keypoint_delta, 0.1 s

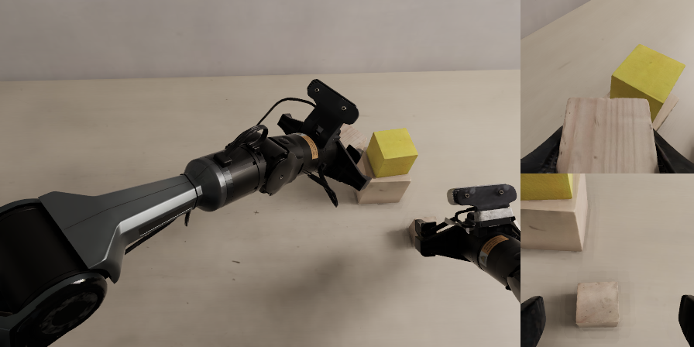R 311 592 302, -3 71 71, 100 -4 9, 95. L 133 511 399, 60 57 56, 68 1 -73, 49. Camera 684, 0 83 56, 100 0 0

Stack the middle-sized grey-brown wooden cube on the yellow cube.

R497520482485497495493508500 L519476482481494521542495461
